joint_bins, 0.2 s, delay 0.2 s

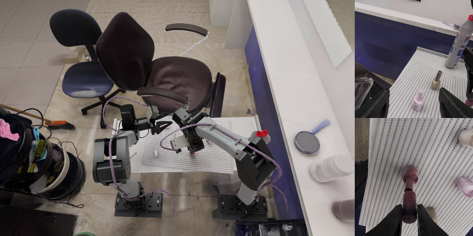R joints 44 102 78 -66 0 -65, 234 -9 118, 0 -1 -100, 95 32 -1, 15. L joints 7 96 38 29 77 19, 343 108 181, 31 -94 -10, -93 -33 17, 51. Camera -82 35 974, 47 3 -88, 3 -100 -2

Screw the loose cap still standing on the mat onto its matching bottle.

128 129 124 132 128 128 0 128 128 128 128 128 128 148
